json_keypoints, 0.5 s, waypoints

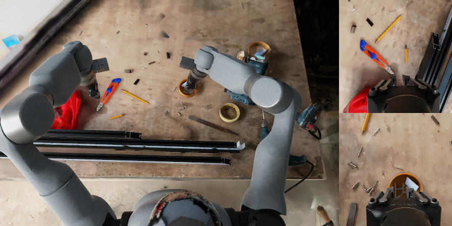R 599 -82 47, 6 20 -98, 96 -27 1, 30. L 510 301 190, 0 0 -100, -97 -26 0, 17. Camera 54 29 1257, 33 -2 -94, -4 -100 1
{"right": {"points": [591.6, -105.7, 164.6, 574.9, -74.7, 47.1, 623.3, -88.5, 47.4]}, "left": {"points": [510.8, 301.8, 310.5, 492.7, 296.8, 190.6, 528.0, 306.1, 190.4]}}

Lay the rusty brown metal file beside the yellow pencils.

{"right": {"points": [589.5, -111.4, 169.3, 573.4, -80.2, 51.9, 620.7, -93.9, 52.2]}, "left": {"points": [511.0, 301.8, 310.7, 492.7, 296.7, 190.8, 528.2, 306.1, 190.6]}}
